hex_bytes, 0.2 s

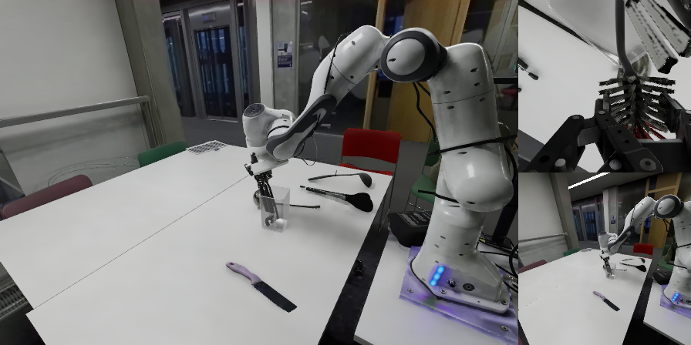R -4 449 961, 6 89 46, -94 20 -27, 52. Camera 657, -2 41 91, 100 5 0

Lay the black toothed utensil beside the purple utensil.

8047F880080080080076C
